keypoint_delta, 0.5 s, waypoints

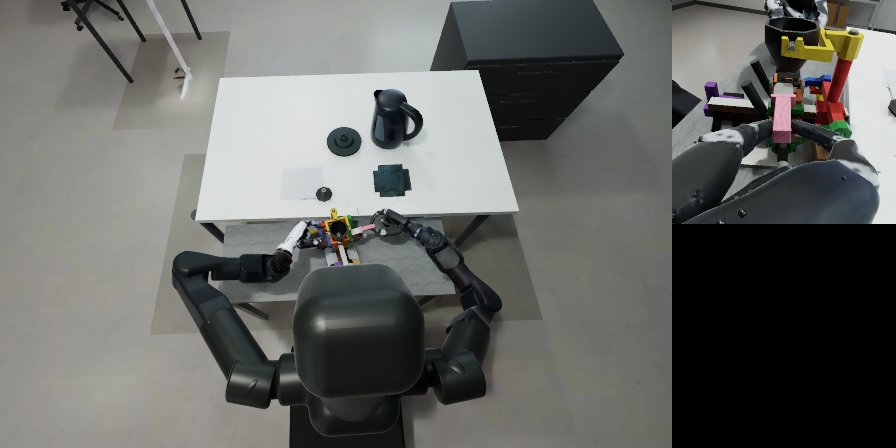R 110 1014 432, -92 32 -24, -28 -9 96, 11, tips 0 103 165, -2 139 179, -10 98 117, -31 99 119, -48 100 120. L -67 996 397, 83 55 8, -13 6 99, 37, tips -7 109 158, -6 170 168, 8 110 110, 33 113 109, 41 114 111. Camera 1092, -1 92 40, 100 2 0

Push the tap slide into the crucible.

R492522501491482514499486493t500499500i500500500 L502498500498502506499502494t500500500i500500500
